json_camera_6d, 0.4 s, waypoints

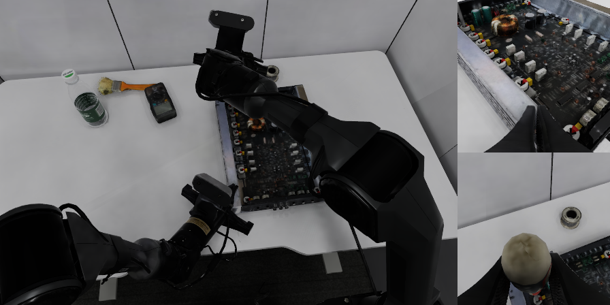R 12 -200 661, 12 -38 92, 98 19 -5, 28. L 7 86 682, 47 -45 76, 85 46 -25, 0. Camera 700, 0 -49 -87
{"right": {"position": [0.012, -0.200, 0.661], "rotation": [0.159, -0.906, -0.391, 0.980, 0.194, -0.052], "gripper": 0.028}, "left": {"position": [0.007, 0.086, 0.682], "rotation": [0.239, -0.767, -0.596, 0.850, 0.461, -0.252], "gripper": 0.000}}

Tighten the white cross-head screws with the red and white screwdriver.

{"right": {"position": [0.010, -0.202, 0.647], "rotation": [0.242, -0.860, -0.449, 0.938, 0.326, -0.118], "gripper": 0.000}, "left": {"position": [-0.004, 0.107, 0.700], "rotation": [0.298, -0.796, -0.527, 0.844, 0.477, -0.243], "gripper": 0.000}}
